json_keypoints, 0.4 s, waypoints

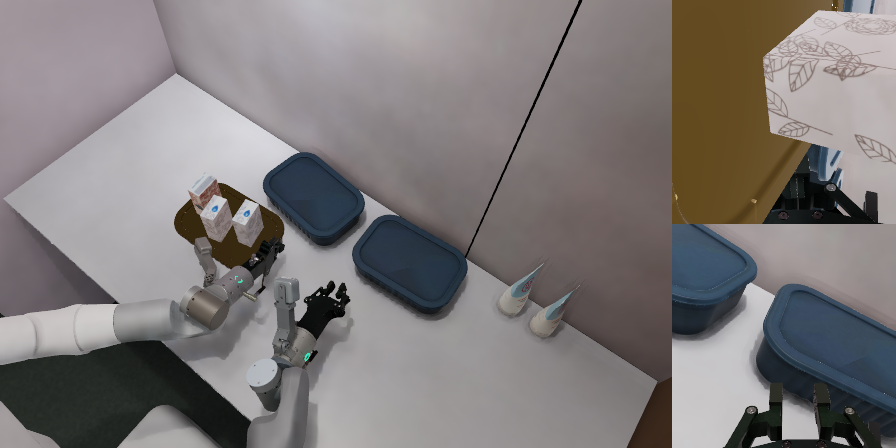R 627 -208 116, 97 13 -21, 21 -89 41, 21. L 650 -26 65, 90 8 -42, 42 4 91, 0. Camera 247 -481 1120, 43 31 -85, 59 -81 0
{"right": {"points": [510.4, -224.2, 141.2, 622.4, -190.4, 107.4, 630.9, -226.5, 124.2]}, "left": {"points": [541.8, -35.5, 115.2, 654.6, -26.0, 74.1, 646.2, -26.9, 55.9]}}

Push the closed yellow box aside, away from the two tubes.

{"right": {"points": [510.4, -224.3, 141.0, 622.5, -191.0, 107.5, 630.8, -226.2, 123.8]}, "left": {"points": [540.4, 15.0, 113.4, 653.0, 24.8, 71.9, 644.6, 24.0, 53.8]}}
